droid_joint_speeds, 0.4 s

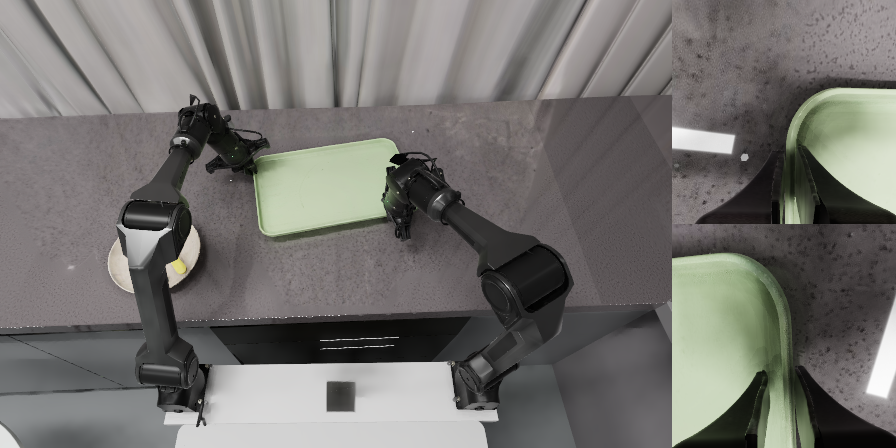R joints 31 91 -70 -12 56 116, 334 -151 46, 34 -2 -94, -93 -17 -33, 14. L joints -4 121 -109 -16 69 -16, 477 190 29, 21 -26 -94, 22 -93 30, 6. Camera -176 -26 798, 54 1 -84, 0 -100 -1

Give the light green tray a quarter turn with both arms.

[0.00, 0.01, -0.01, 0.00, 0.01, 0.00, 1.00, 0.00, 0.02, 0.01, 0.00, -0.01, -0.01, 1.00]
